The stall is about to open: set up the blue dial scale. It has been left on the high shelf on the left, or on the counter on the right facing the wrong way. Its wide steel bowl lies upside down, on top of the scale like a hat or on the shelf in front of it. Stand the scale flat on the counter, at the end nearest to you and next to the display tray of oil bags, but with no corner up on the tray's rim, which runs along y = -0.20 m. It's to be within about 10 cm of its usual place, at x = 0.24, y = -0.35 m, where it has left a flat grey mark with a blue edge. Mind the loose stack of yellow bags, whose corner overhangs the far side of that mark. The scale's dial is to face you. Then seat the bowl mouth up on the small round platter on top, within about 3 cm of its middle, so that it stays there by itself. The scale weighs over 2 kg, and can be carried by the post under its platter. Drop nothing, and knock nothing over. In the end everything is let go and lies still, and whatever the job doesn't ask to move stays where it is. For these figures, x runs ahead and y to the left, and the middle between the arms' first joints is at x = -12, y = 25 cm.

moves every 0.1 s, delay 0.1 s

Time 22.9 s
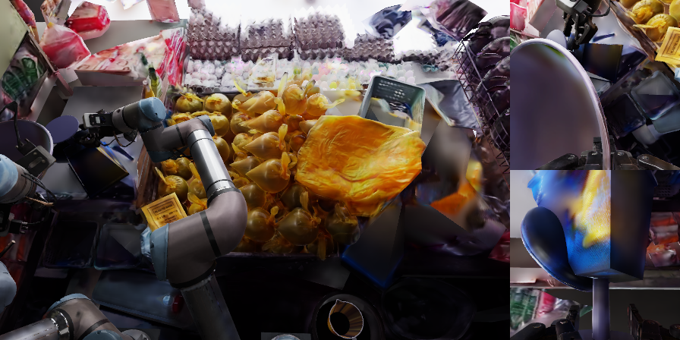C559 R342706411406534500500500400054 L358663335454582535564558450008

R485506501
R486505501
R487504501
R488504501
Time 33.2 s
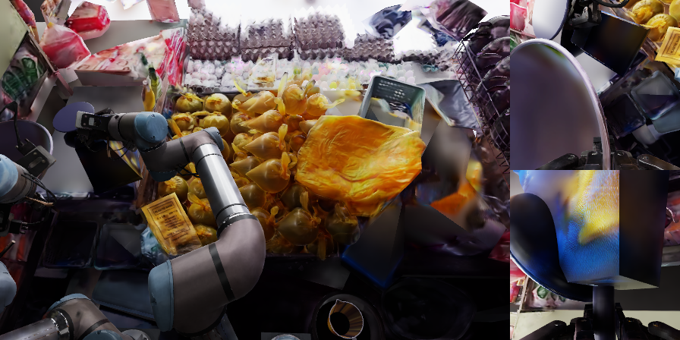C559 R360683401412535533465500406024 L358663335454582535564558450008

R523492492500509500490
R523492492500509500490
R524492492500509500490
R525492492501509500490
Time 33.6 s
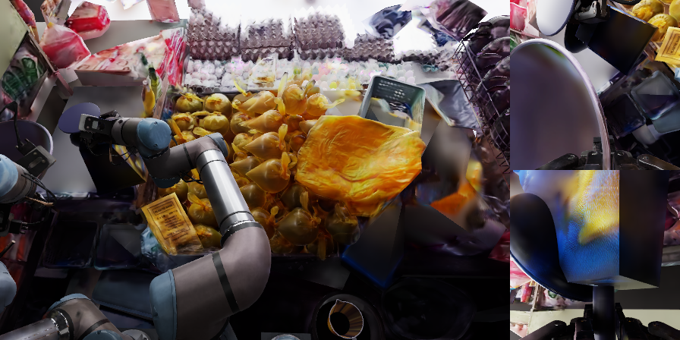C559 R366682399415535540458499409024 L358663335454582535564558450008

R525492492501509500490
R526492492501509500490
R526491492501509500490
R524492492501509500490
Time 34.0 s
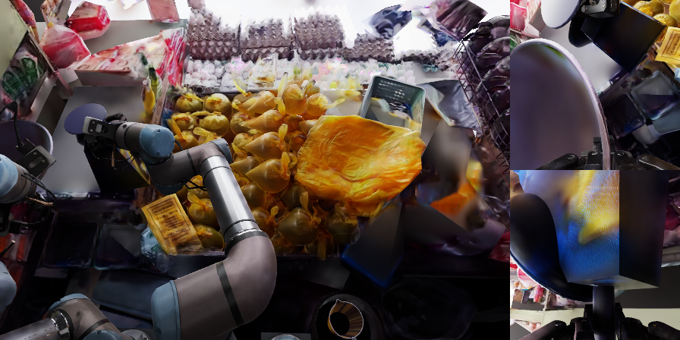C559 R371681397418535545452500412024 L358663335454582535564558450008

R523492492501509500490
R523492492501509501490
R524492492501509501490
R525492492501509501490
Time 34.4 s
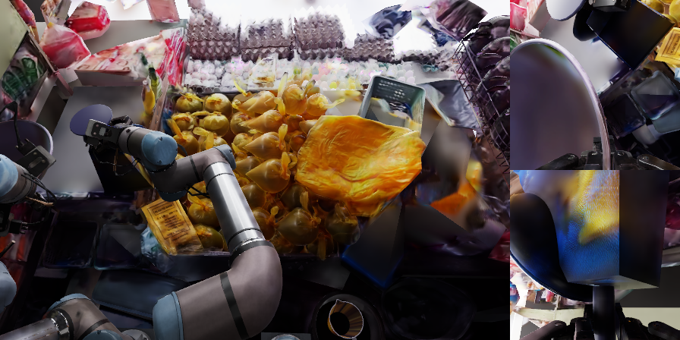C559 R376680395421535551446500416024 L358663335454582535564558450008

R525492492500509500490
R526492492500509500490
R526492492500509500490
R524493492501509500490
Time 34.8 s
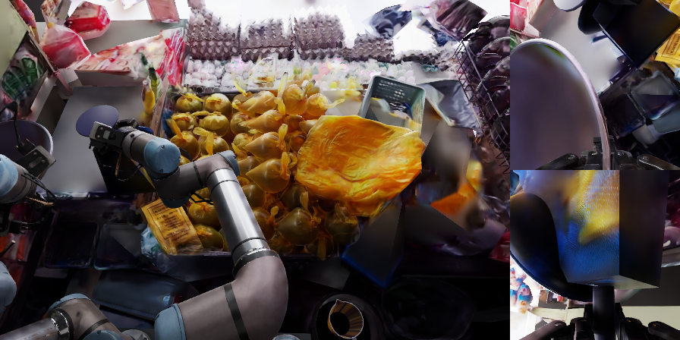C559 R382679393425535556440500420024 L358663335454582535564558450008

R524493492501509500490 L501500501500502500492
R524493492501509500490 L501500503500504500492
R525493492501509500490 L502501504500506500492
R525493491501509500490 L502501504501507500492
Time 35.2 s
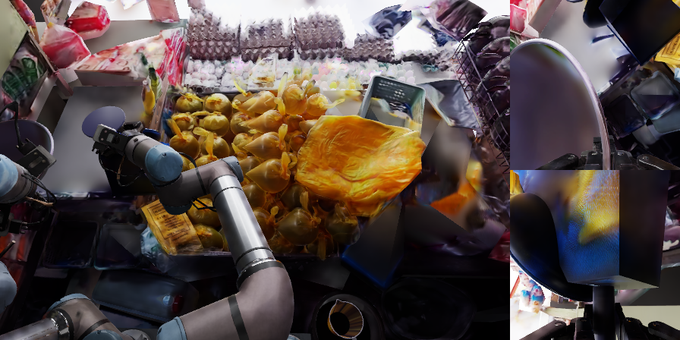C559 R387679392429535561435500424024 L358663336454582535564558449008

R525493491501509500490 L502501505501508500492
R525493491501509500490 L502501505500508500492
R526493491501509501490 L502501505500508500492
R525493492501509501490 L501501505500508499492
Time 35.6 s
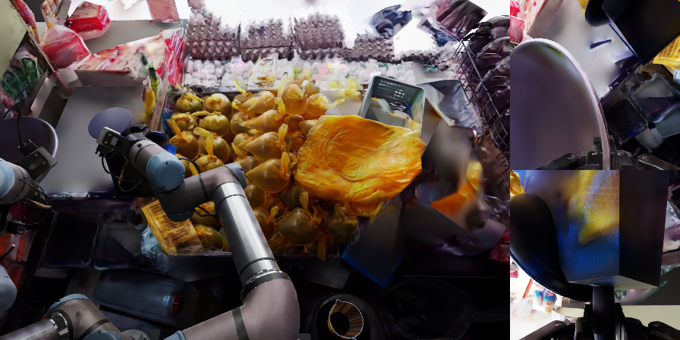C559 R393678390434535566430500429024 L358663337457581539560558445008

R525493492501509501490 L501502505500508499492
R525493492500509500490 L501502505500508499492
R525493491500509500490 L501502505500508500492
R526494491500509500490 L501502505500509500492
